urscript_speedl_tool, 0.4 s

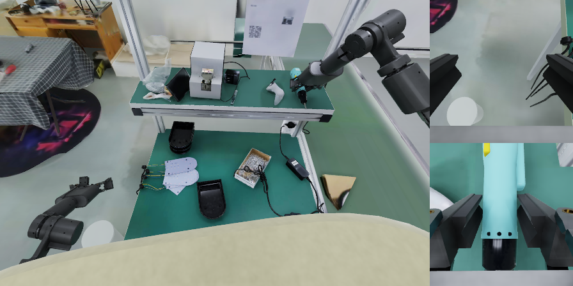R 334 488 669, 3 79 61, 100 0 -6, 35. L -484 763 412, -11 67 74, 99 2 14, 78. Base. Head -8 51. Camera 879, 0 78 63, 100 0 0

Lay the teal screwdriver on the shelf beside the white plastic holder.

speedl(in_tool([0.012, 0.024, 0.015, -0.01, 0.01, 0.01]), a=5) # right
rq_move(255) # right
speedl(in_tool([0.000, 0.000, 0.000, 0.00, 0.00, 0.00]), a=5) # left
rq_move(0) # left
set_base([0.000, 0.000, 0.000])
set_head([0.00, 0.00])
